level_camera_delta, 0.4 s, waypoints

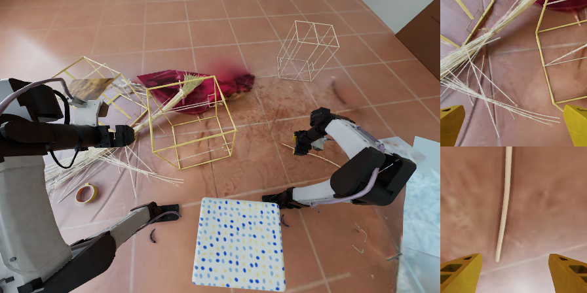R 432 623 252, 3 100 0, -20 0 -98, 63. L -341 386 187, -4 88 47, 100 2 6, 94. Camera 690, 3 93 36, 100 -3 0

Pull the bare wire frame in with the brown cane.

R510519516499525504499
